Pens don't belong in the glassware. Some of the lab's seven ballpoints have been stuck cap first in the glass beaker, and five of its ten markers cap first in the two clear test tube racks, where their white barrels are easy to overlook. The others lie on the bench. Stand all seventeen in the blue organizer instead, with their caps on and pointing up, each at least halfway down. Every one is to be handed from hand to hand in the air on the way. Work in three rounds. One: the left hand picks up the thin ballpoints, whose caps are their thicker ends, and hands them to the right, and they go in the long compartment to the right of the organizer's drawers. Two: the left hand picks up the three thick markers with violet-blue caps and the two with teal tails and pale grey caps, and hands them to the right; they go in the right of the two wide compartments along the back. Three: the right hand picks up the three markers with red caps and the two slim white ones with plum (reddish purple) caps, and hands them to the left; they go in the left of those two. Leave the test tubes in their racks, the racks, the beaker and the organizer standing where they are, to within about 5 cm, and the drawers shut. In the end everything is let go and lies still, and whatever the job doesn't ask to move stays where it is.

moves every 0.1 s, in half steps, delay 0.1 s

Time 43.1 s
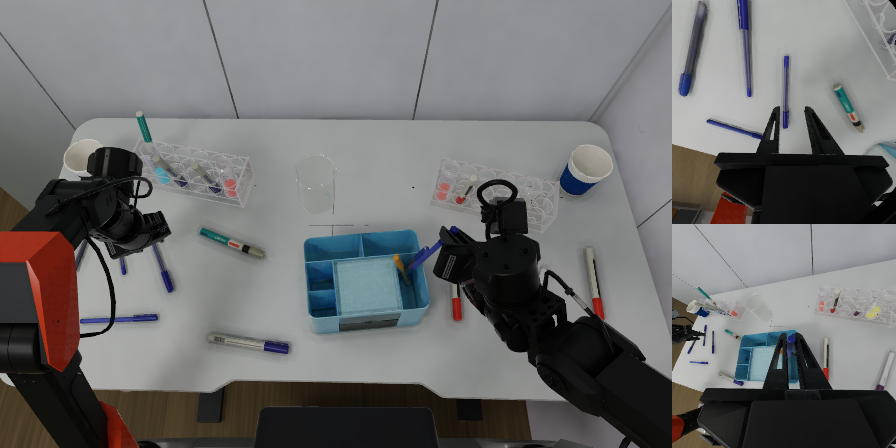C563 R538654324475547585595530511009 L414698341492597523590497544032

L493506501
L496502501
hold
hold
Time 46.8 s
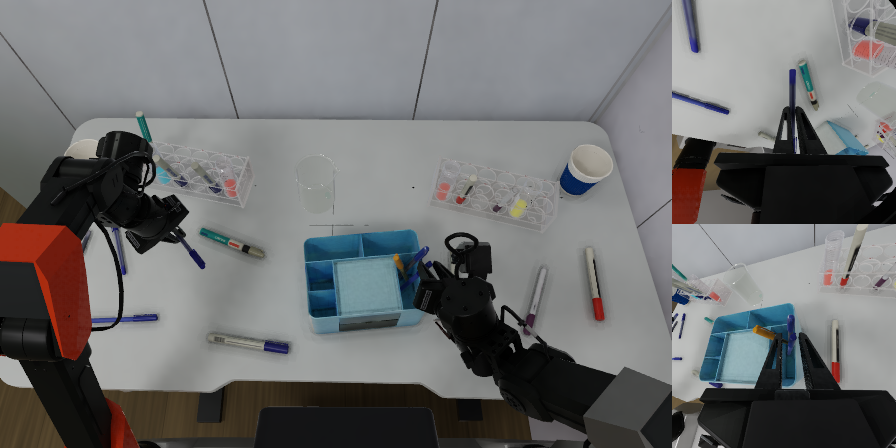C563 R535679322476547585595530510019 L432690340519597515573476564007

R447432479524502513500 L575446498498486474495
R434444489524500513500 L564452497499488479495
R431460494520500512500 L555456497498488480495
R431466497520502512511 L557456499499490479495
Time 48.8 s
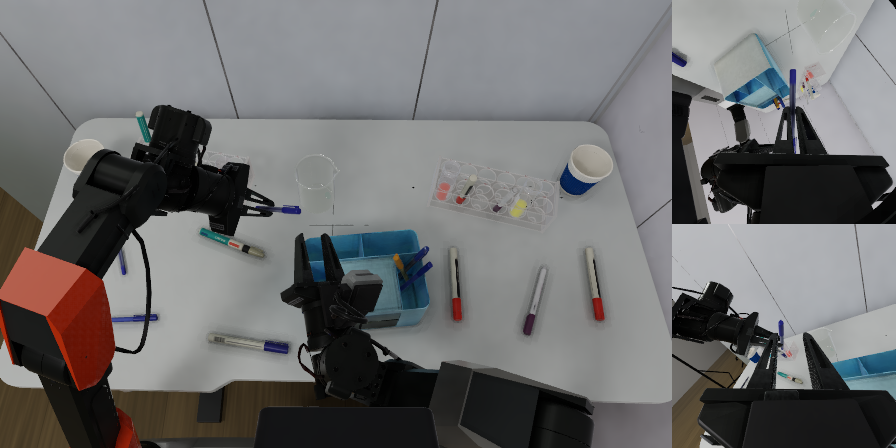C563 R490648320482485597584549523030 L475661338563575520522458588007

R486496500 L514486495
R490500498 L509488495
L504492496
L503492497
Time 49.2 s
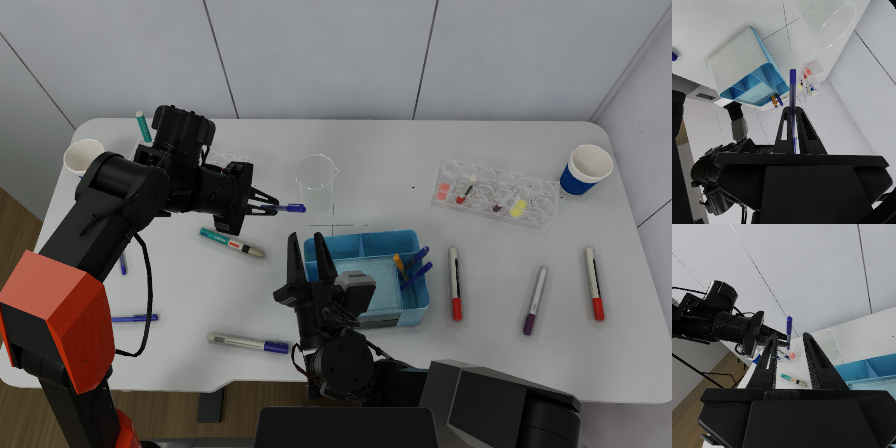C563 R488647320482483597583550524030 L477660338565574521521457588007

L503492497
L503492497
L501494499
L501494499
hold
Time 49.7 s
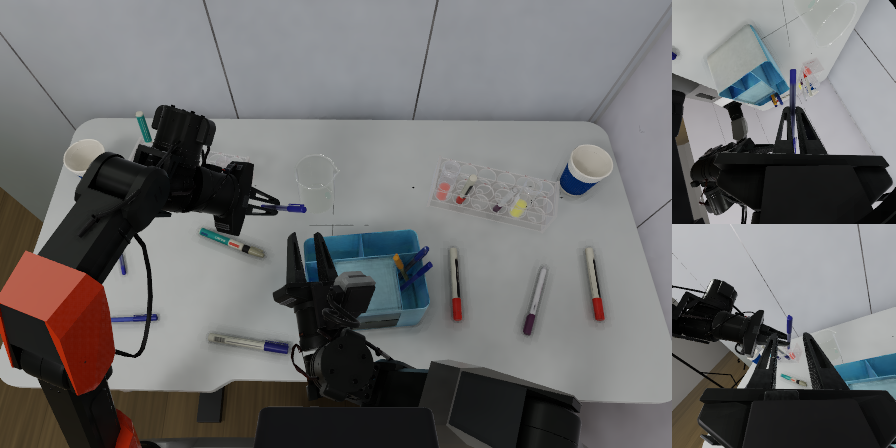C563 R488647320482483597583550524030 L477659338565573521521457588007

hold
hold
hold
R498498510
R497498517
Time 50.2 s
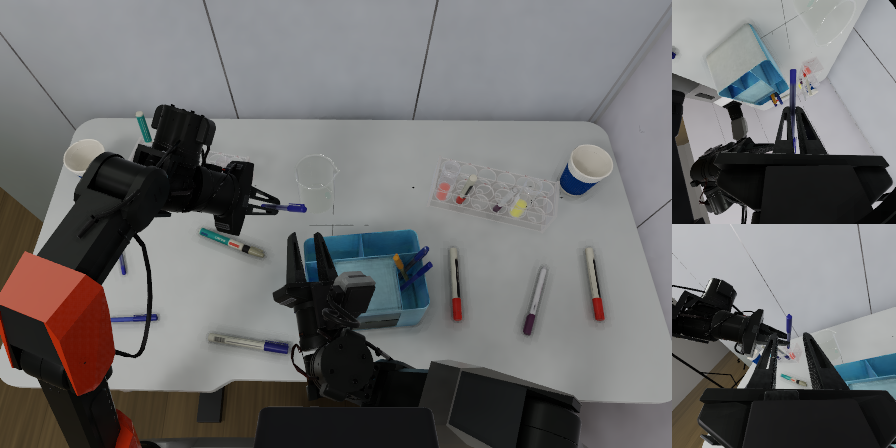C563 R488647320482483597584550524030 L477659337565573521521456587006

R495494535499500499500
R493492548
R496490548499502499500
R498492541
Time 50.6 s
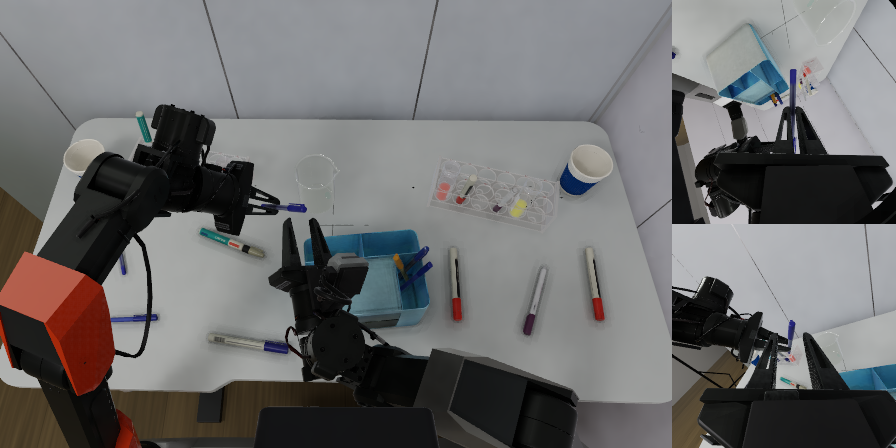C563 R486646326482484597584548524030 L477659337565573521521456587006

R498494530
R499496523
R500498511499500501470
R500500506499500501470
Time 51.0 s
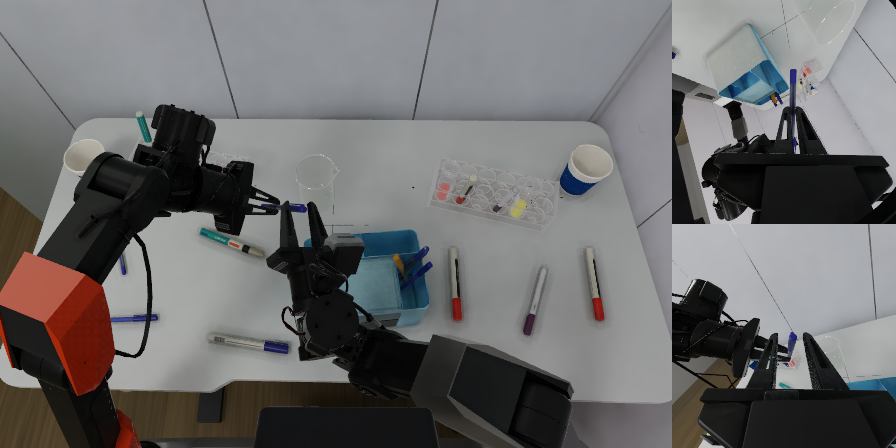C563 R485645331482485597585548523024 L477659337565573521521456587006

R501498501500500500483
R501498501501498501492
R501498501500498503492
R501498501500500500492
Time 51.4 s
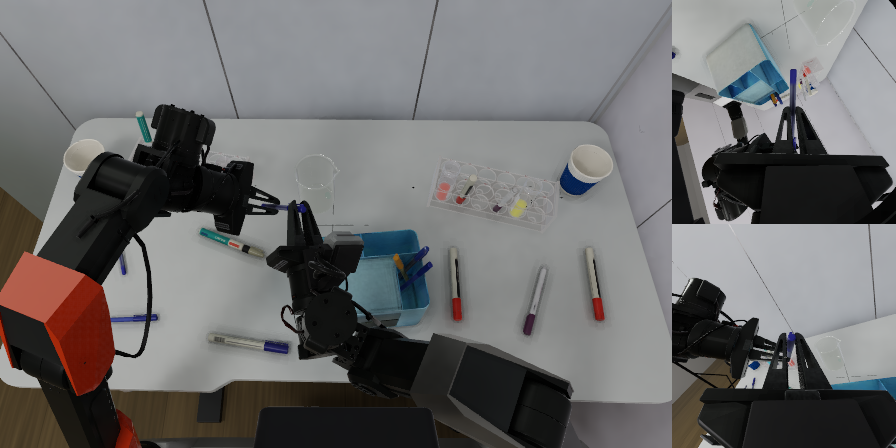C563 R485645332482485597585548523009 L477659338565573521521456588006

L500502500499500499521
L500502500499500499521
L500500500500500500514
hold
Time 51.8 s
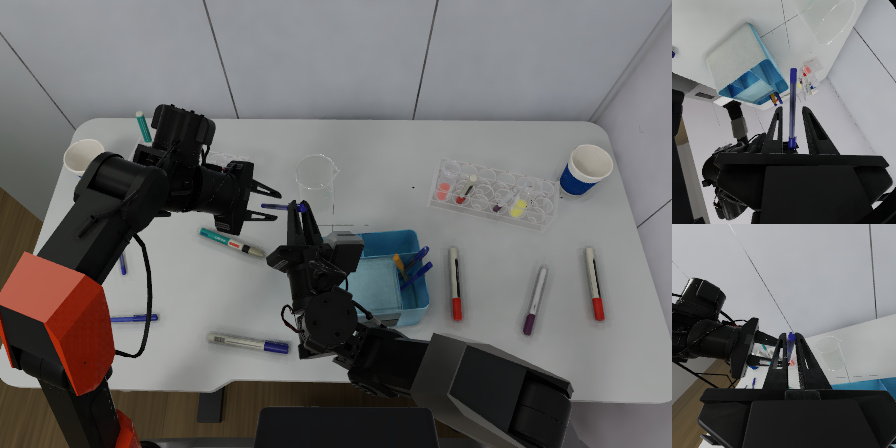C563 R485646332482485597585548523009 L477659337565573521521456588025

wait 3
L489488497
L476476492
R507496496497498497492 L452480488498496507500
R514492492496496493492 L432494484497490514500
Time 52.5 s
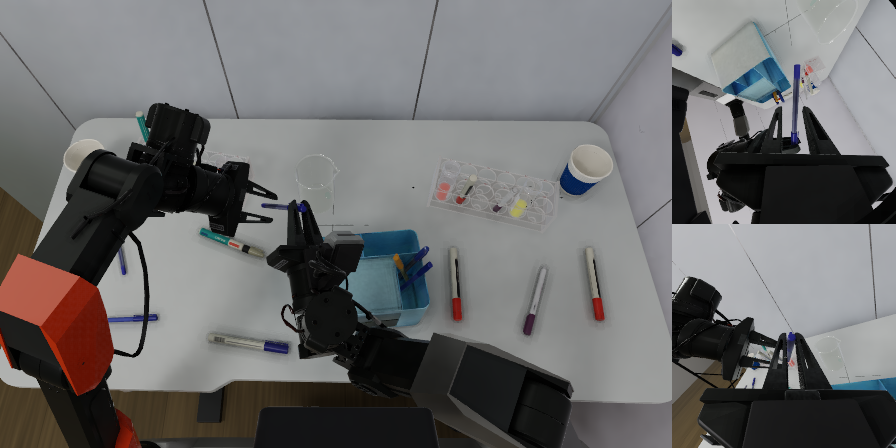C563 R485646332482486597585547523009 L475657335564574519522458588026

R517486492497496494492 L437500486497490514500
R526484486496494487492 L440514483495490515500
R533486482491492479492 L438532482492490518500
R540478478491492479492 L437540480491490520500
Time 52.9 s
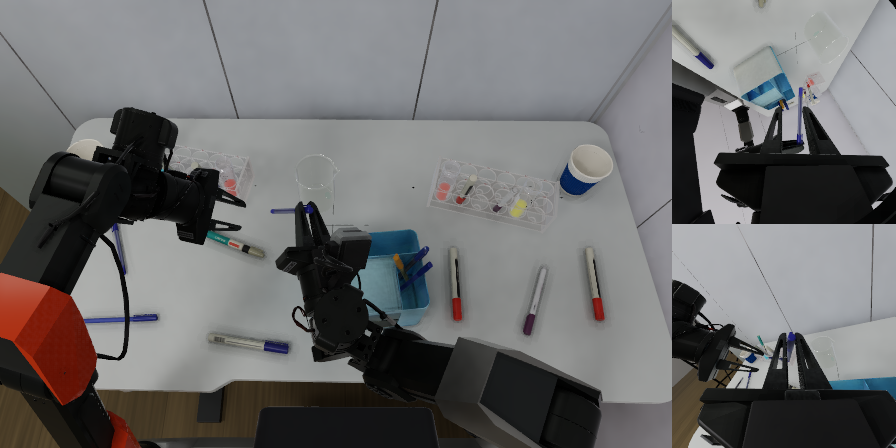C563 R488644330478490597587542524009 L464657333557580521521461590026

R542470477492490480492 L435540479492488521507
R542478477492490477492 L434540477491488522507
R540480478491492479492 L438536479491488520500
R540482478491492479492 L437538480491488520500
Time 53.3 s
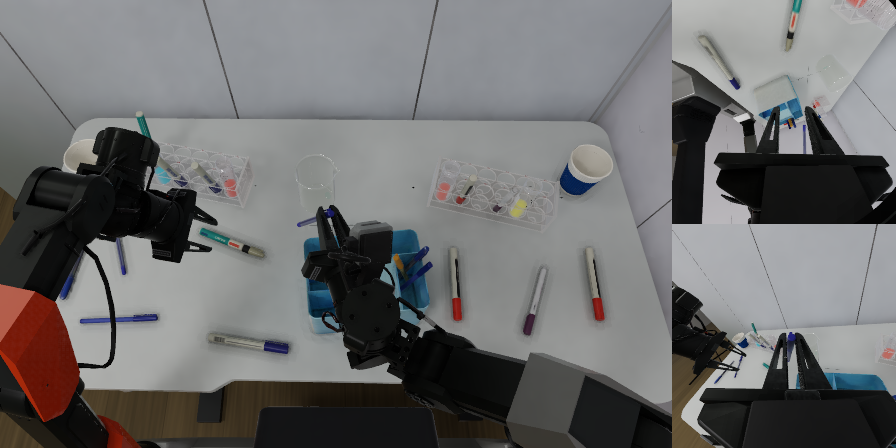C563 R496640326470502595592527529009 L451666328541589520519470594032

R539480480491490479492 L434540477492488521500
R539480480492490480492 L437538477492490521500
R540482481492492480492 L437536477491490520500
R540486481493492479492 L437538480491488520500
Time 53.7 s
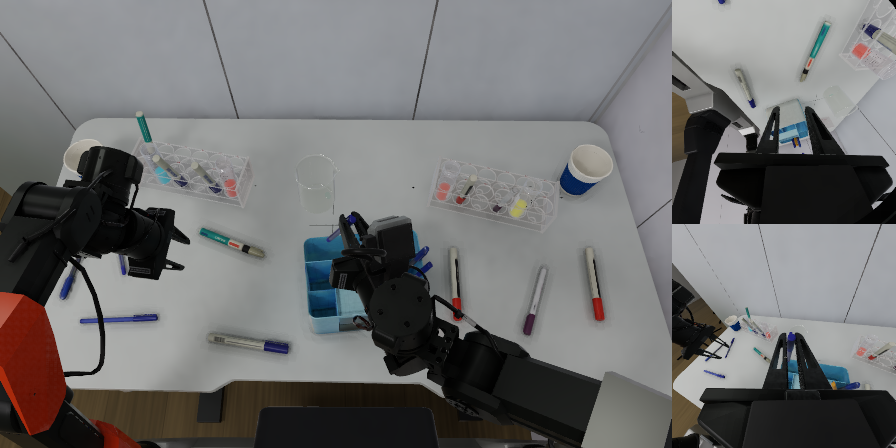C563 R503638321464514592593514534009 L439674324526595517516478596032

R539486483493492479492 L438538479494488520500
R539492483492492480492 L440538477494488520500
R540500484491490479492 L436538476492488521500
R540502487491492479492 L437538477491490520500
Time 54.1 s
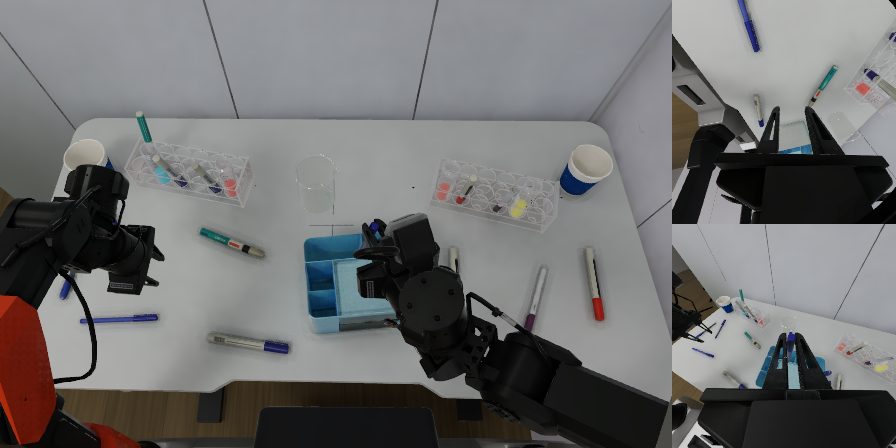C563 R511637318462526589592501540009 L427681320510598514511485598032

R535514497492492480492 L437540477491490520500
R530528502492492480492 L437540477492488521500
R530538508491494479492 L440538477491488520500
R522544509489492477492 L443534477492490518500
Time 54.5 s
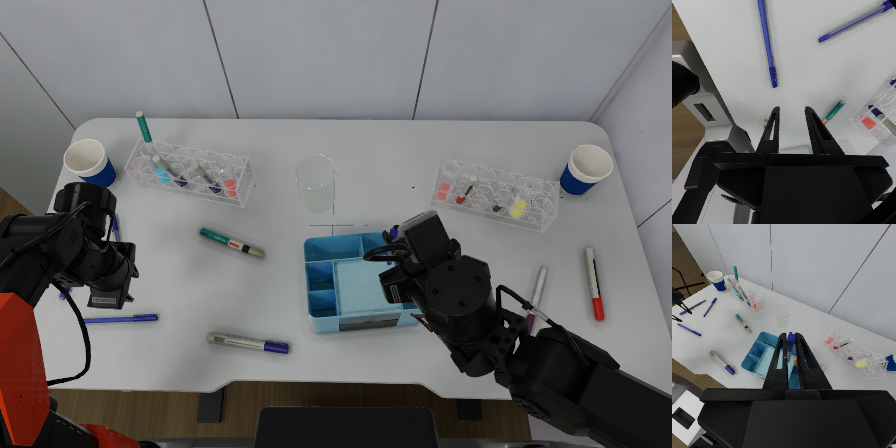C563 R517640317461537584588490546009 L414689316495599509506491599032

R514542509492494480492 L448532480494490517500
R510540507493496484492 L457528481494492514500
R506538506492496486492 L465522486494494511500
R506530506495496489492 L471518489497494508500
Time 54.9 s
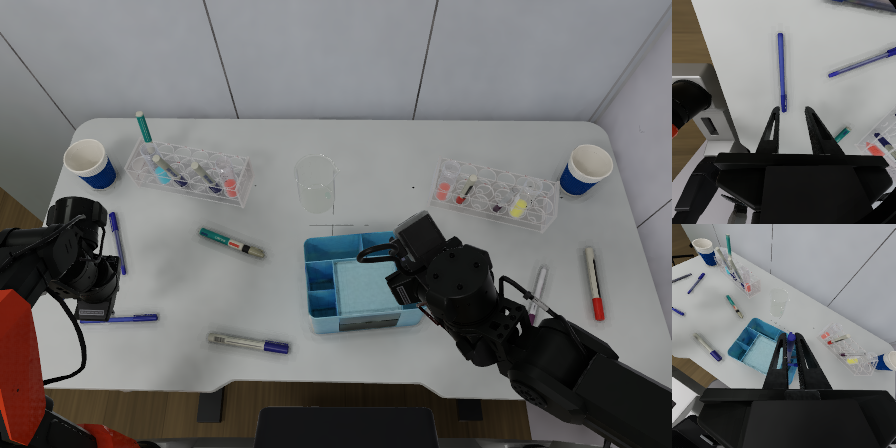C563 R520647318462546580584481551009 L405695313483599505501496600032

R504524504496496490492 L478514491497494506500
R501520501496498493492 L480512491497496506500
R499520501497498494492 L483510494497496506500
R499518501497498494492 L483510494497498506500
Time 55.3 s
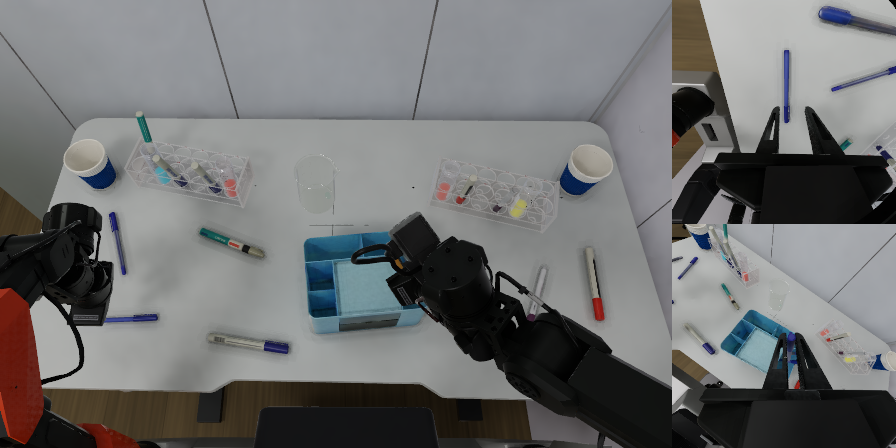C563 R520650319463549579582478553009 L401697312479598503499497600032

R499518501497498494492 L483510494497498506500
R499518501497498494492 L483510494497496506500
R499516501496498496492 L486510494
R499512501 L492508497
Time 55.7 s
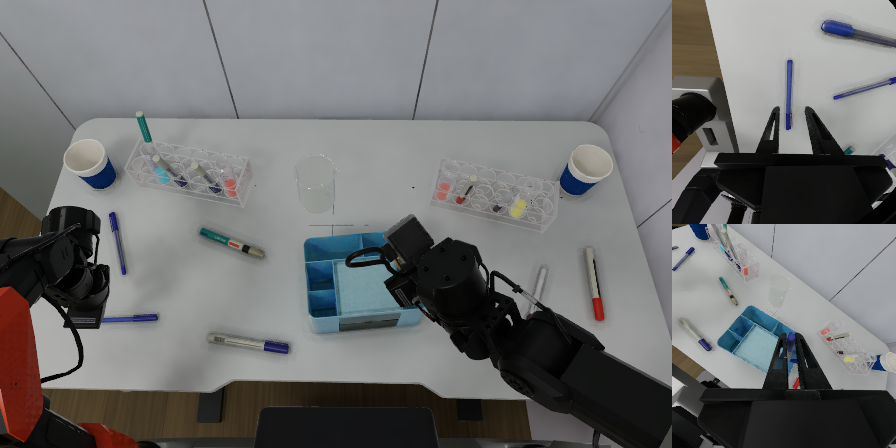C563 R520653319463552577580475554009 L398698310476597501497498600032

R500506500 L496504498
hold
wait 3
R497512500 L497510500
R499522499 L497520500
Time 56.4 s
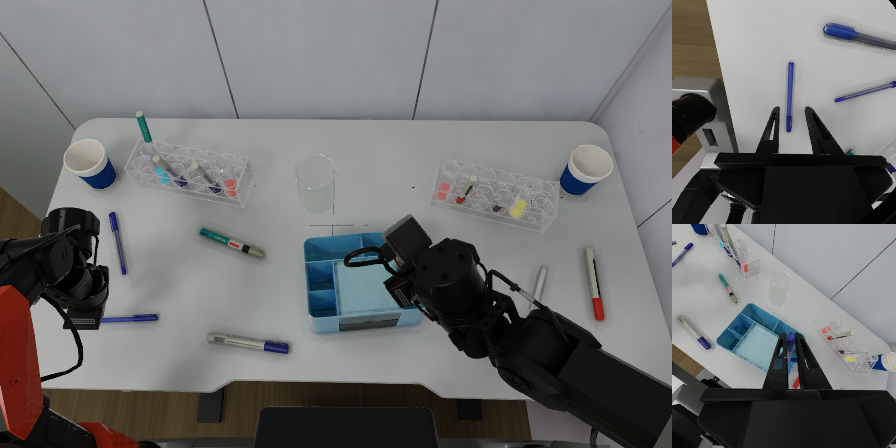C563 R520654319464553577580475555009 L398699310475597501497498600032

R504548499 L496540496
R507566499 L496554496497502500500
R511578500 L496556493
R514580500 L494550494
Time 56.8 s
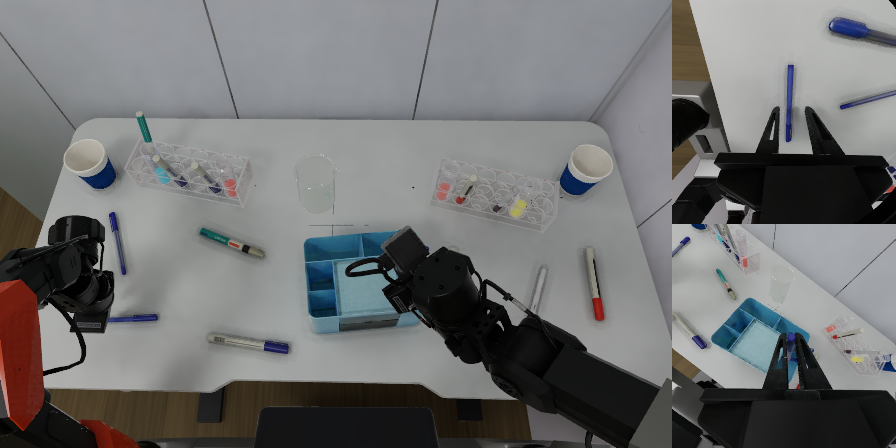C563 R520662319463552577580476555009 L397707311475597501497498600032

R514576500 L496534496
R513574499 L496522496
R510562499 L497510497500502500468
R510554499 L499504499500500500468
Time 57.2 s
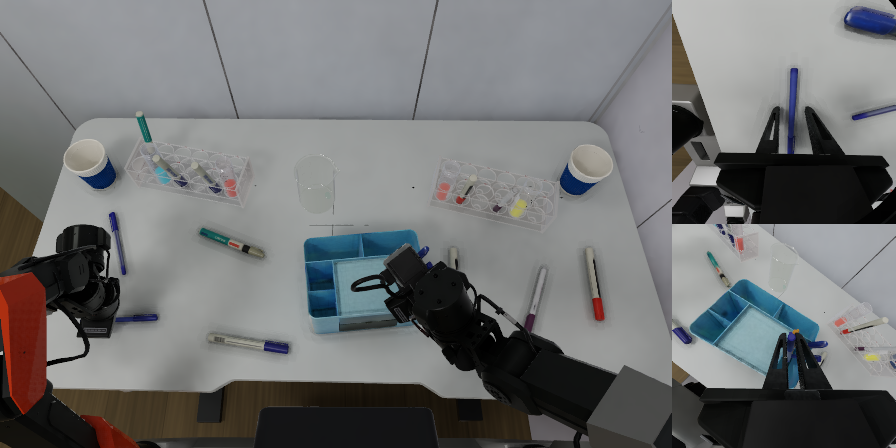C563 R522676320463552577580476555009 L396713310475597501498499600025

R508536500 L500504500500500500482
R507528499 L500504500500500500494
R504514499 L501504501500500500494
R503508500 L501504501500500500494
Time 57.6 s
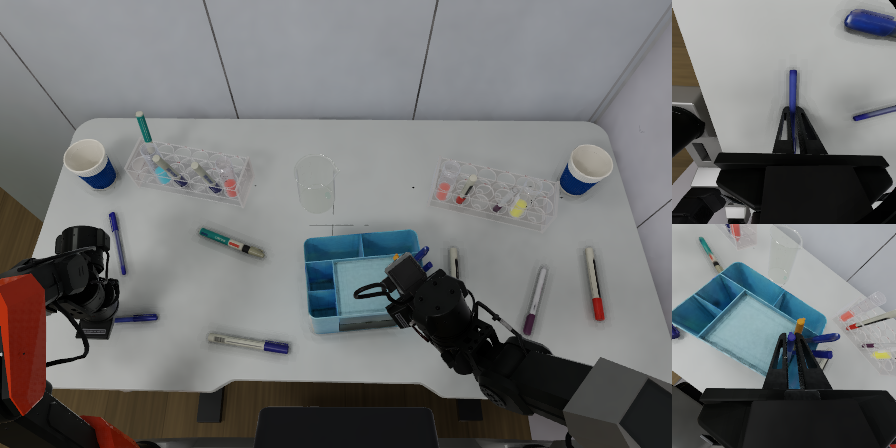C563 R523682320464553577580475555009 L396713310474597501498499600007

R500502500500500500514 L501488501500500497494
R500502500500500500512 L504470502
R501502499500500500509 L520448506502504487494
L535434514506508480494
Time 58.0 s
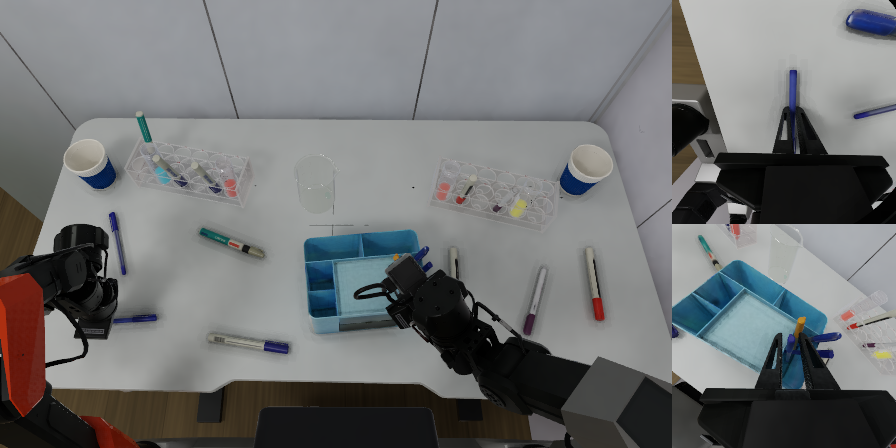C563 R523682320463553577580475555019 L397710309477597499498501600007

L528446512507506485494
L538454514506506483494
L555454514506510478494
L555454517506510478494
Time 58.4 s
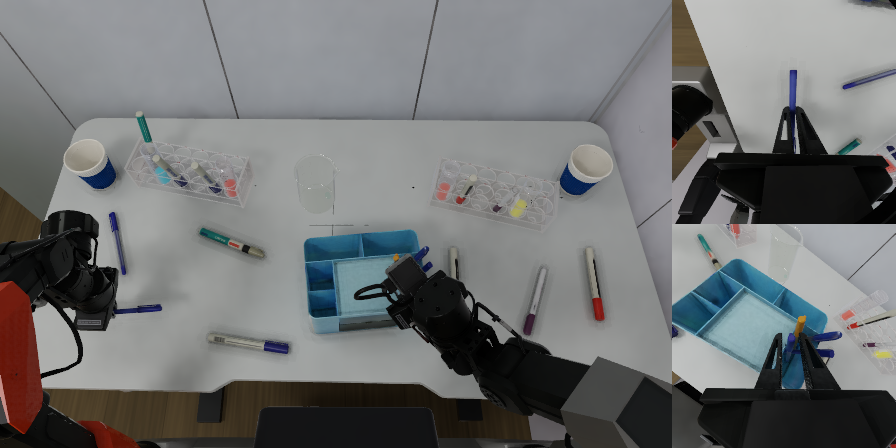C563 R523683320464553577580475555019 L404701311491600502502498600007

R502492496 L556456515505510479494
R504486493 L563458517506510478494
R504480493 L562462516506510478494
R500466489504500504500 L562462513505510479494
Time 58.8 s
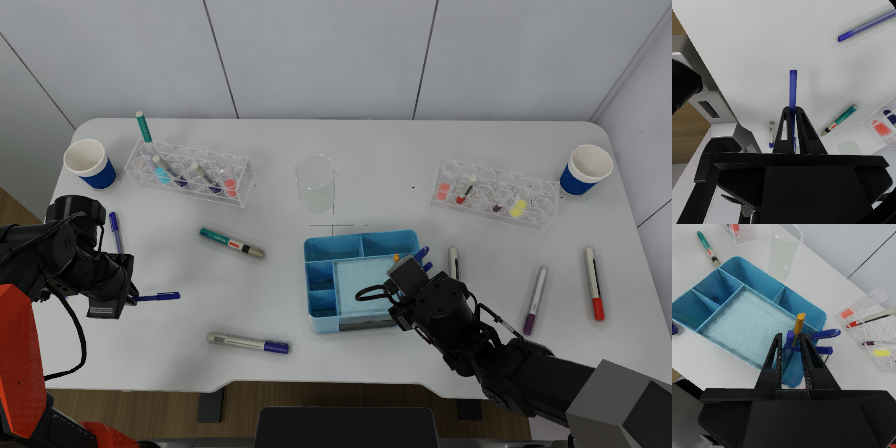C563 R524682319464554576580475555019 L416694314508600505508494600007

R498456483504498507500 L565460513505510476494
R496454482504498507500 L560462514505510479494
R482450484508496514500 L559464513505510479494
R466446488511494520500 L566462514505510476494
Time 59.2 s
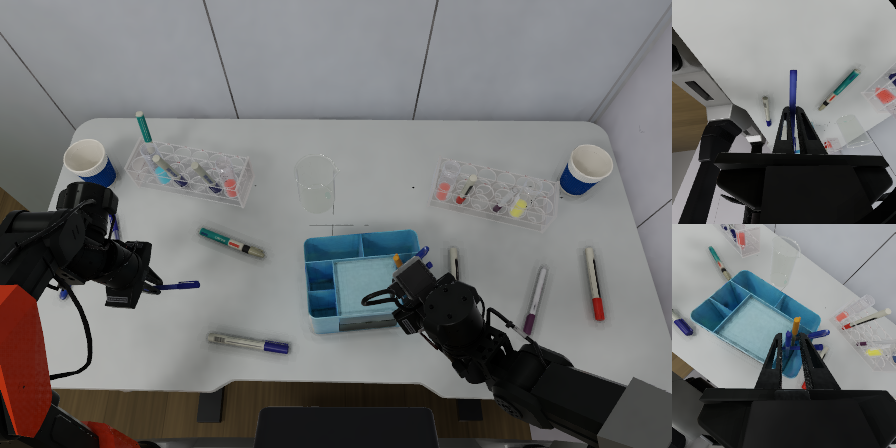C563 R524675316461551577580477556019 L428687317524597507513490599007

R465450489509494519500 L561464511503510477494
R459452492512494519511 L561462511503510477494
R453452495514494520511 L565462513505510476494
R455458496509494519507 L561464511505510479494
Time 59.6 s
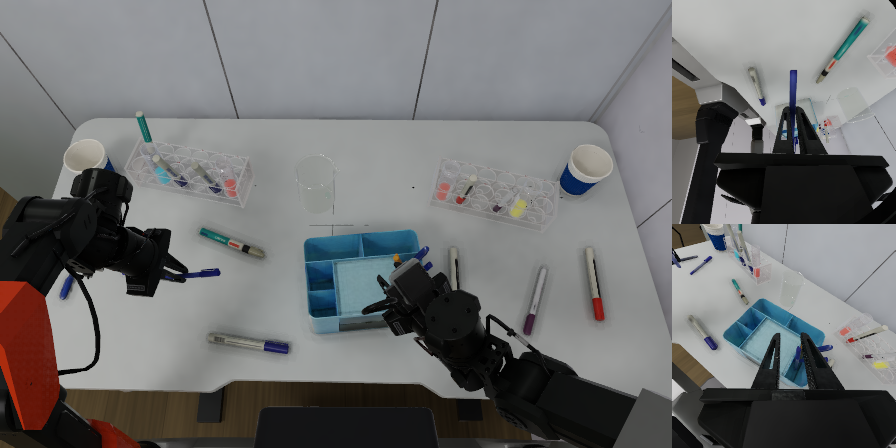C563 R517666314452539579580483557027 L440680319541591507516485597007

R452460499509496519500 L562464510505510479494
R448458500511496520500 L566460511505510476494
R448464497509494519500 L562462510505510476494
R451464497509494519500 L562464510505510476494
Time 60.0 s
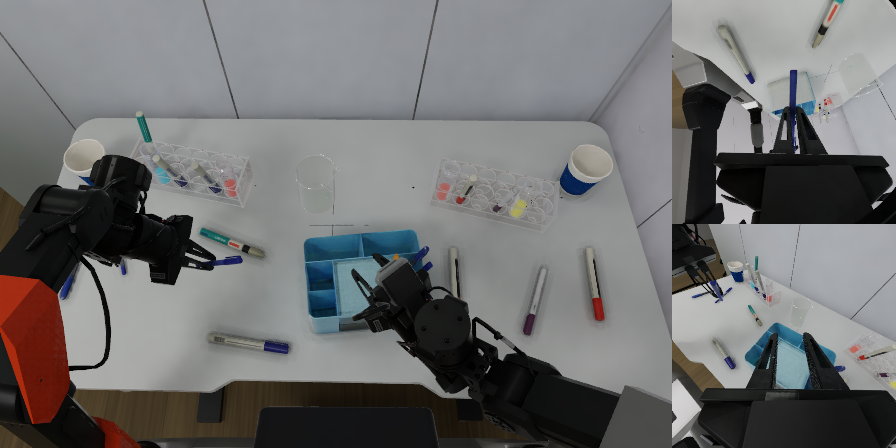C563 R507658314445526579580489559030 L452673322555583506520480596007

R449462499509494519500 L566462511505510476494
R452464499511494517500 L562464510505510479494
R455466499510494516500 L558466508505510479494
R460472499508496514500 L552468508503508480494
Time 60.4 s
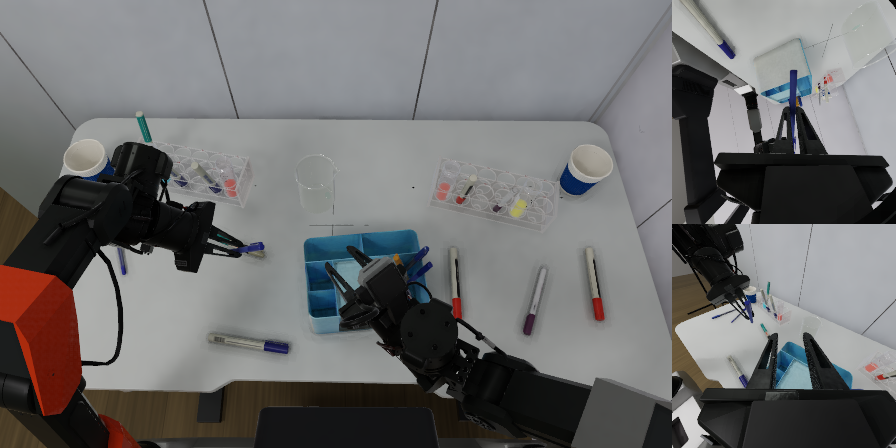C563 R498651314439514578579495562030 L464667324568573505521474594007

R466474499507496513500 L545472507505508485494
R473480498504496510500 L537476504505506487494
R479484498503498509500 L530480502503506489494
R482488498503498506500 L524482499502504490494
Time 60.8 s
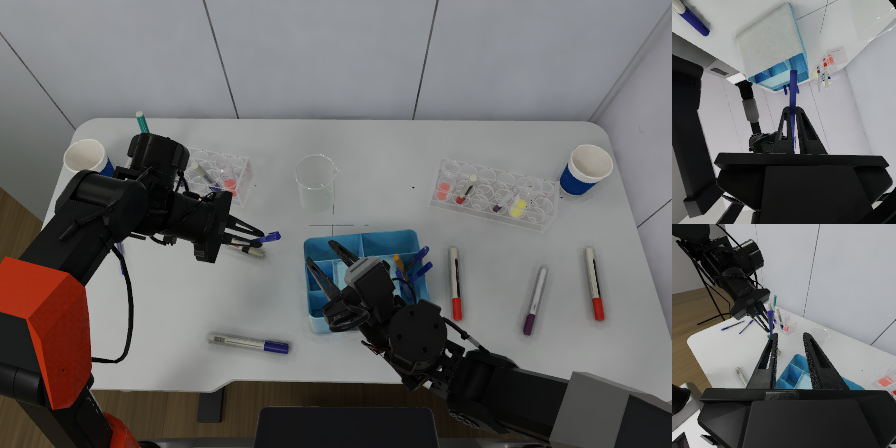C563 R493646314437506577577498563030 L472663326576565503522470593007

R486492500501498504500 L520486500502504493494
R489492500501500504500 L518486499503504494494
R490490498501500504500 L518486499502504496494
R490492498501498504500 L517486498500502494494
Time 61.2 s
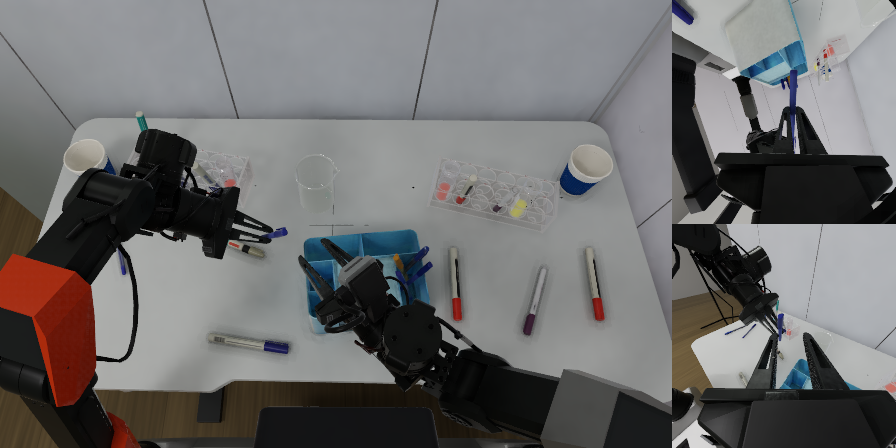C563 R491645314436503577577499564030 L475661327579562502523468592007

R490492498 L516486499502502493494
R492494500501500504500 L513490499502504496494
R494496500 L509494495
L504494496
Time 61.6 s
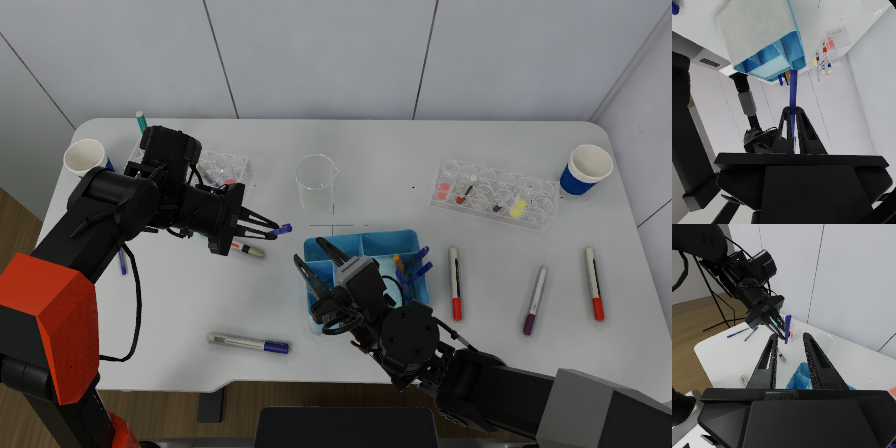C563 R489643314436501577577500564030 L477660327580559502522467592007

L503492494
L503492494
L503494494
L502496496
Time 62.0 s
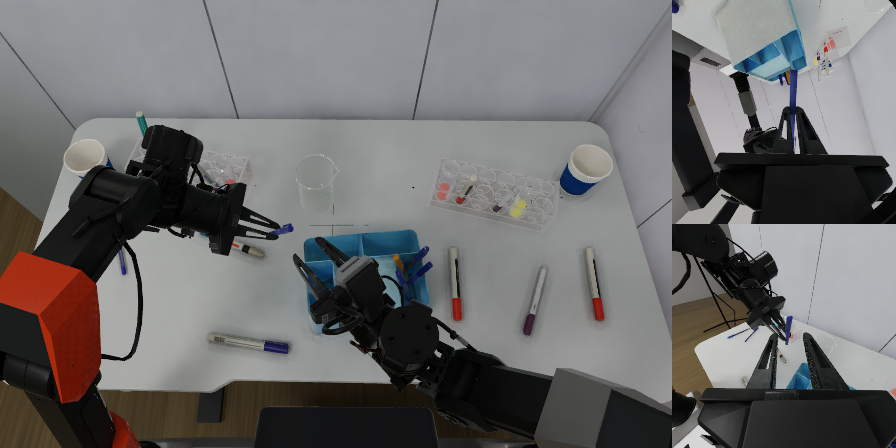C563 R489643314436500577577500564030 L478660327580559501523468592007

L501496499
L501496499
hold
hold
hold
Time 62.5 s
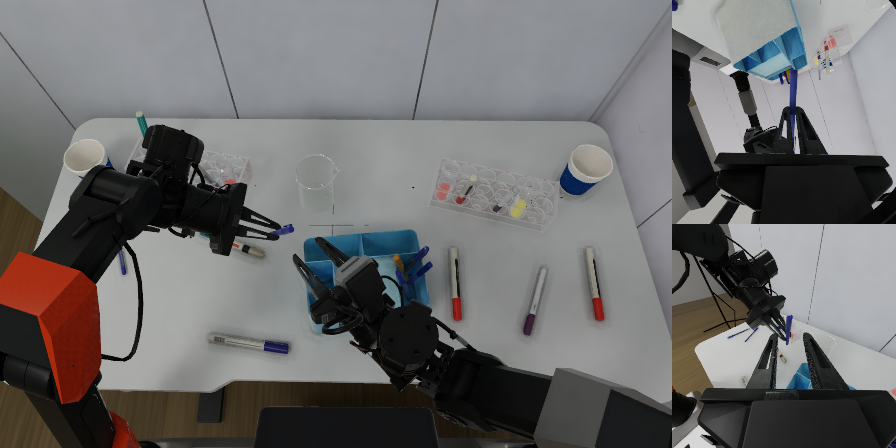C563 R489643314436500577577500564030 L478659327581559501523467592007

hold
R494500506
R487500512
R478502526497500497500
R471502536
R472500538
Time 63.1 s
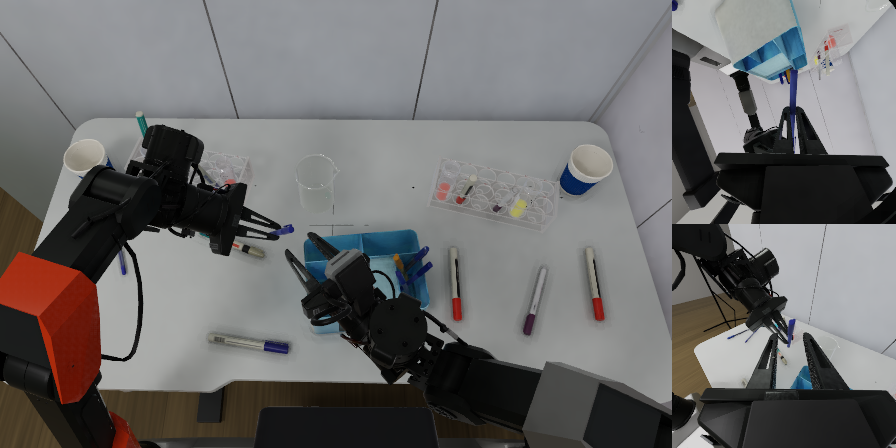C563 R486643316436501576577500564030 L478659327581559501523467592007

R475500535499500499500
R482500525
R490498518
R496500510500500500469
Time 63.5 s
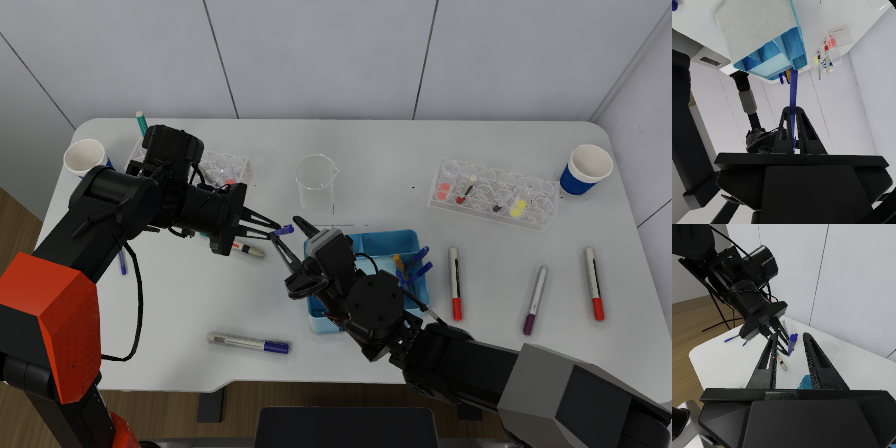C563 R482644322436502577577500564030 L478659327581559501523467592007

R500500506499500499469
R500500503500500500483
R500498500500500500492
R500500500500498500492
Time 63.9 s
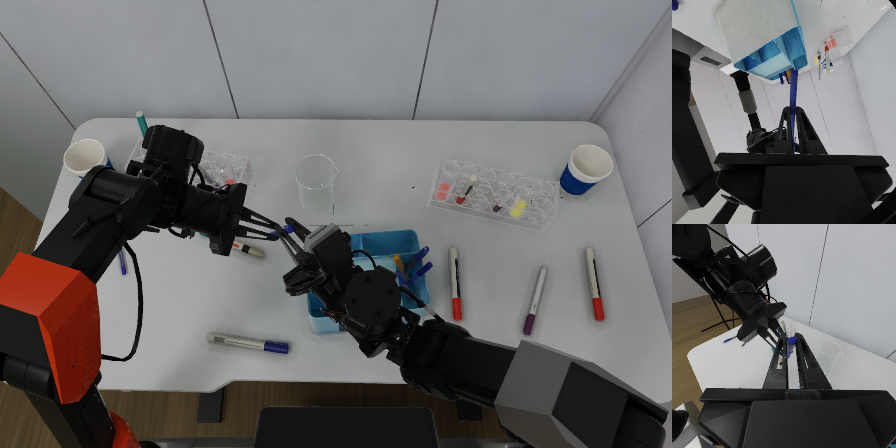C563 R481644323436503577577500564009 L478659327581559501523468592007

R501500501500498500492
L500500500501500499521
L500500500501500499521
L499500499500500500514
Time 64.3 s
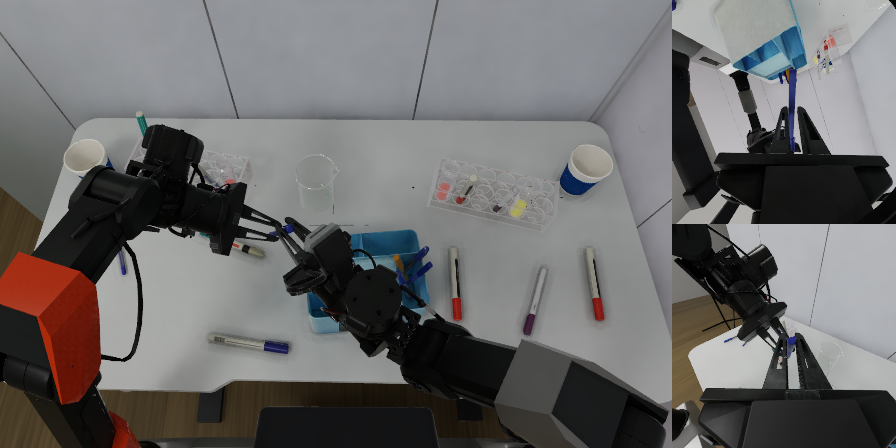C563 R481644323435503576576500565009 L478659327581559501523467591018

hold
hold
hold
hold
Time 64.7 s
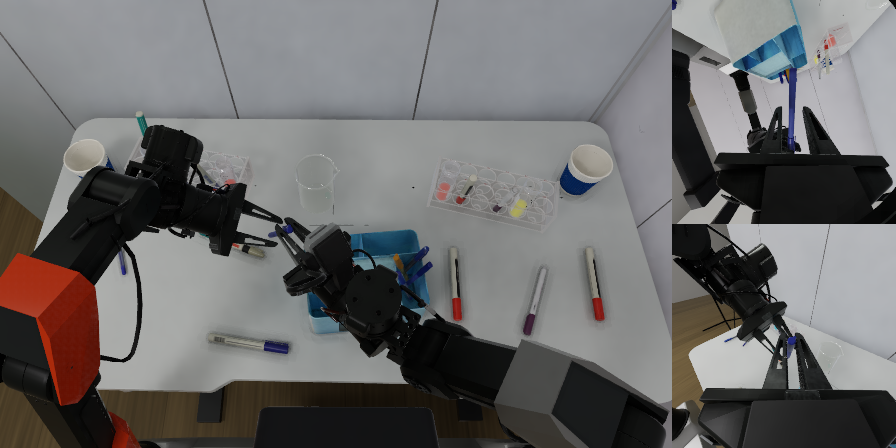C563 R481644323435503576576500565009 L478659327581559501523467591026

L484490501
L469478502
R506498500499502499492 L443484501505502509500
R511494500497502500492 L428502500510506516500
R513490499 L432508498505506517500
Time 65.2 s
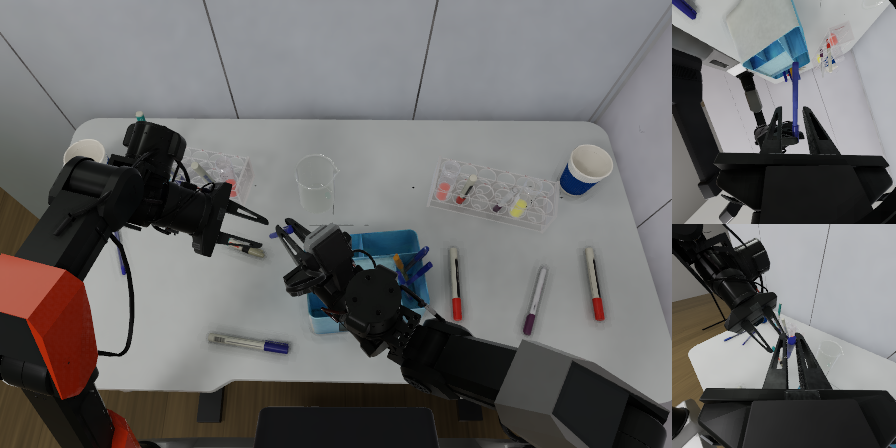C563 R481644323435504576576500565009 L471656325579562499528465589026

R528480498494504503492 L435520496507508519500
R541478497490508501492 L434530494511510523500
R543472495491508503492 L438530493508508520500
R552468494490508504492 L439530491508508520506
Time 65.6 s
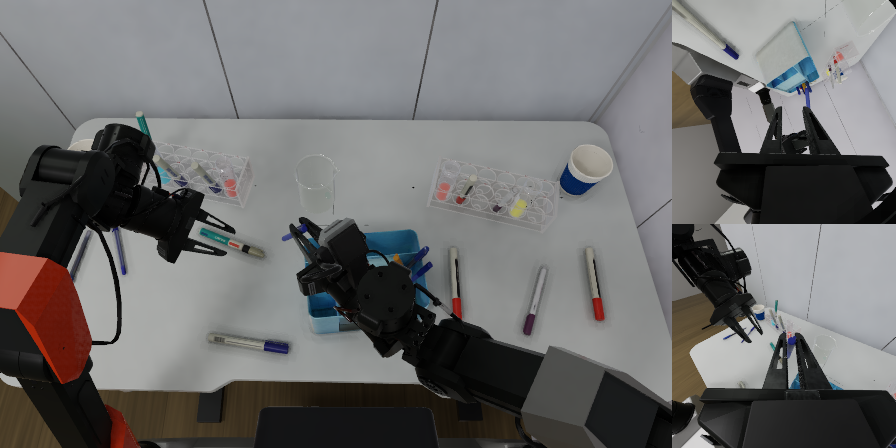C563 R487642322438508578578504562009 L459661323569572499541463583026

R565468493486508502492 L435536490509510521506
R564466494489508503492 L441530490508510520500
R567464495490510504492 L439530494508508520500
R569474495486510502492 L435534498511510523500
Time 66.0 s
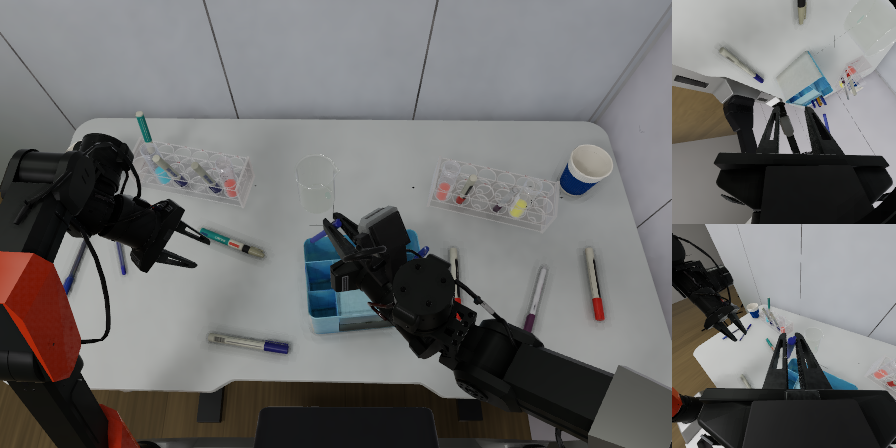C563 R498637321442515580582510557009 L447668322557582499553464577032

R565480493487508501492 L438532501509508521500
R568480493489510503492 L439532506509510519500
R574490493486510502492 L436534511511512520500
R569492495486510502492 L440532513508508520500
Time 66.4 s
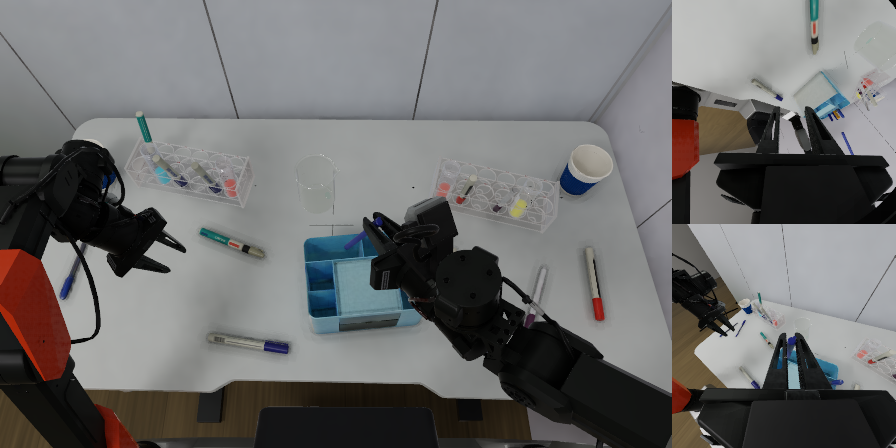C563 R511636320447524581585516551009 L435674322544590501566467568032

R569500495487510504492 L442534517509508521500
R569510495486510502492 L439538523511512523500
R567518495487510501492 L444534520509510519500
R562528496487510501492 L444536523508508520500
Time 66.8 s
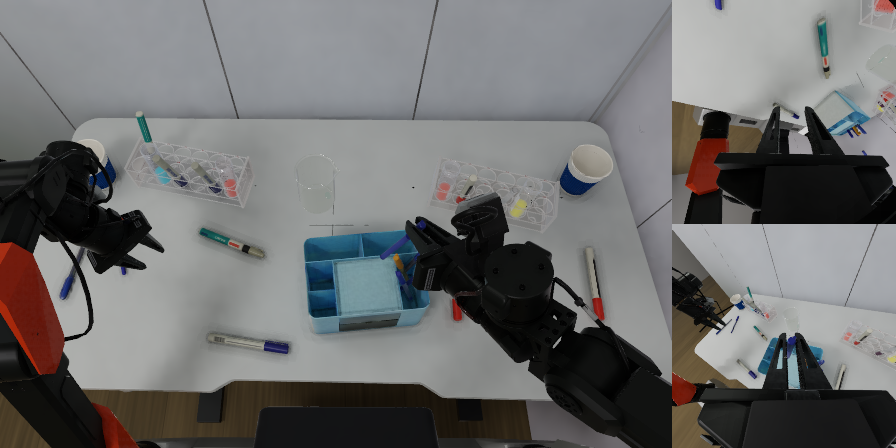C563 R524637319451531582587522543009 L424680326530595506576472559032

R561540494484510501492 L439538525511510523500
R555540497484510501492 L446534524509510519500
R540544498489508500492 L446534527508510520500
R525554501492508500492 L441536531509512521500
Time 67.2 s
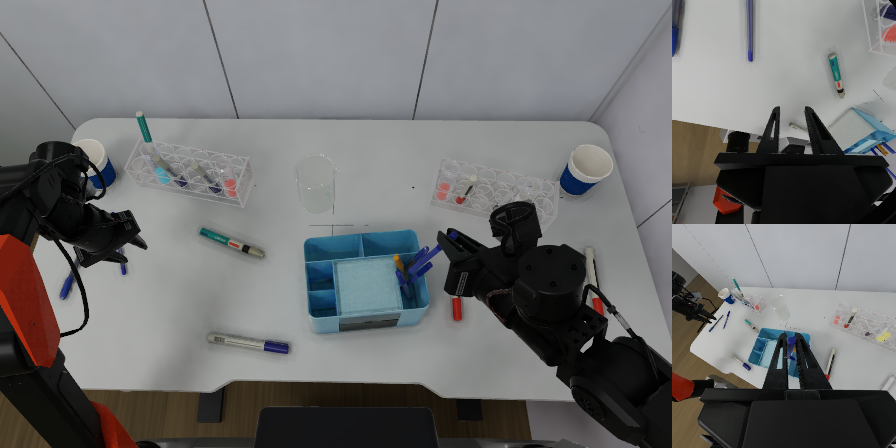C563 R535644318456539581589526536009 L413687332517598512584480550032

R517554500492506500492 L447534528509510519500
R510538499494502500492 L451532524508506517500
R504520499 L457528524508508517500
R503512500 L463524522505506514500
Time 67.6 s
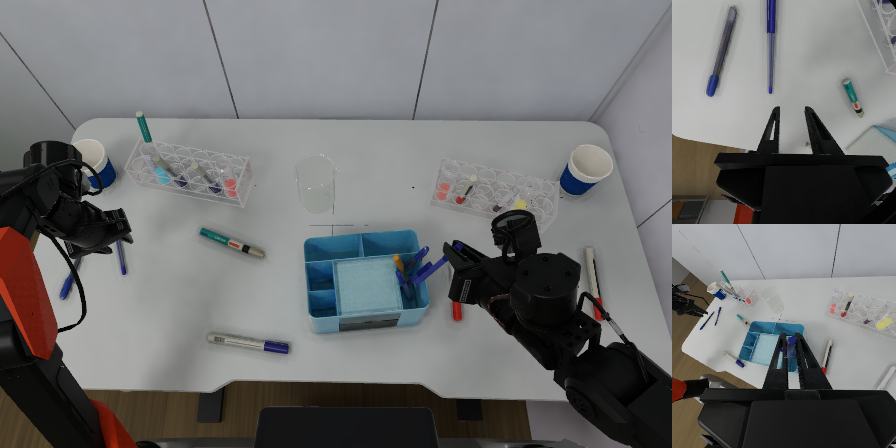C563 R538653318458543580590528532009 L403693338504598518590488541032

R501508499 L468520516504504513500
R501506499 L474518514504504510500
L479514509503502506500
L481512507503502506500
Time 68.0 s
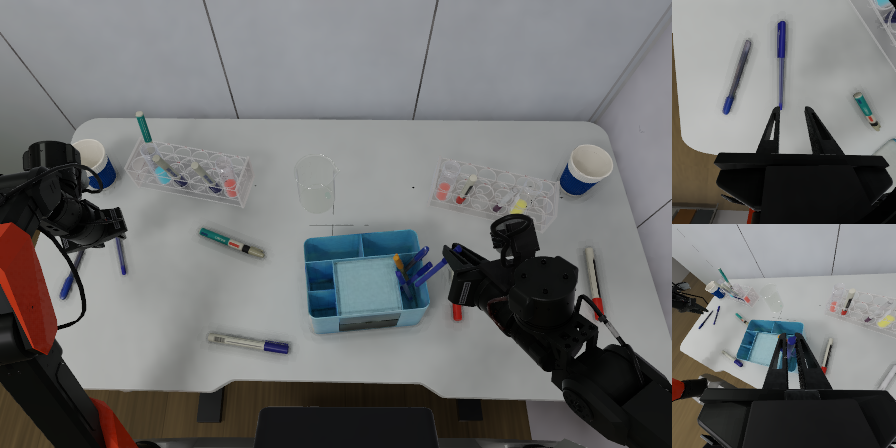C563 R538655318458543580590528532009 L398696342497597522593494537032

L481510507501502507500
L486510505
L486510508501500504500
L483510508503502506500
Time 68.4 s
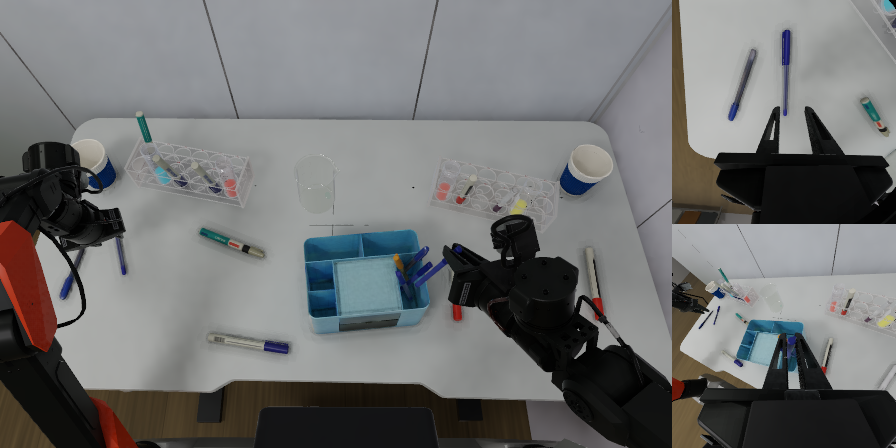C563 R538655318458543580590528532009 L396698343495597524594497535032

L487506504
L492504500
L493502498
L494502500
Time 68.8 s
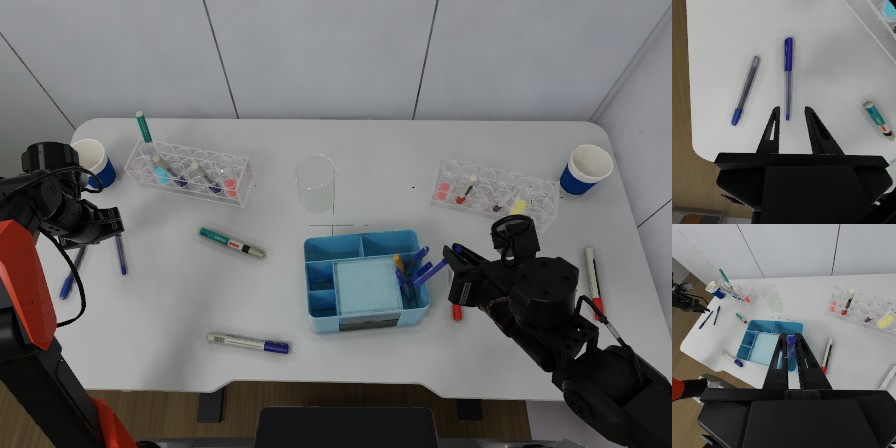C563 R538655318458542580590528532009 L394698344493597525594498533032

L494502500
L496502498
L496502498
hold
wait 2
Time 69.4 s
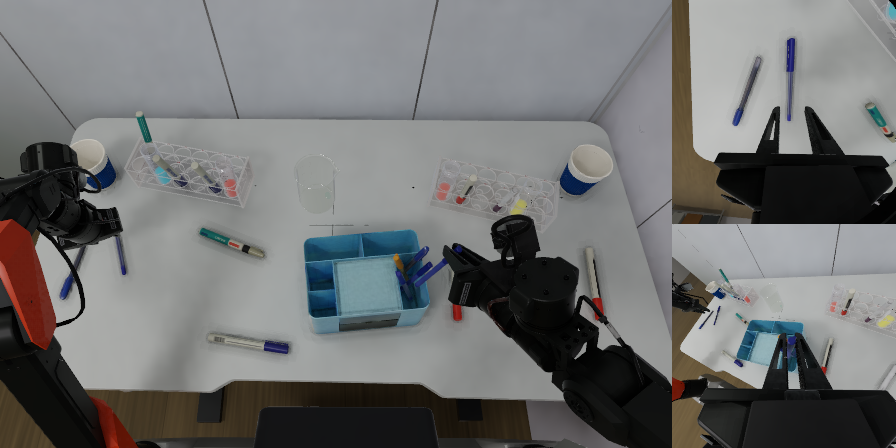C563 R538655318458542580590528532009 L394699344493597525594498534032

hold
R499510501 L500510500
R496520501 L499518501
R493546501 L499540501
R492566500 L498556504
R490582498 L499558501
